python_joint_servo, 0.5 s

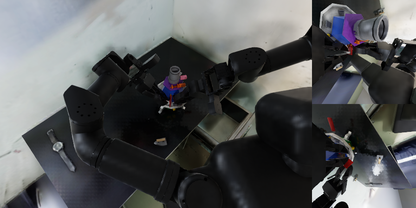R joints 63 -154 -66 -118 0 5 32, 386 131 127, 21 59 -78, -6 80 59, 13. L joints 70 125 60 -86 60 -1 -90, 387 190 135, -52 -61 -60, -85 46 27, 8. Camera -29 326 767, 54 -12 -83, -21 -98 1
right.servo_j([1.105, -2.688, -1.147, -2.061, -0.001, 0.094, 0.563])
right.gripper.move(0.013)
left.servo_j([1.225, 2.173, 1.048, -1.509, 1.054, -0.020, -1.570])
left.gripper.move(0.008)

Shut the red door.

right.servo_j([1.073, -2.641, -1.155, -2.098, -0.016, 0.075, 0.581])
right.gripper.move(0.028)
left.gripper.move(0.005)
